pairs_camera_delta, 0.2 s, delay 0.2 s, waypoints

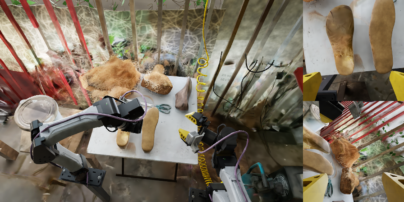R 138 94 864, -82 -47 33, 28 -83 -49, 73. L -109 101 909, 7 20 98, 98 16 -11, 91. Camera 1028, 0 -57 -82

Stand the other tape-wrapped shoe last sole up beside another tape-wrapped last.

done
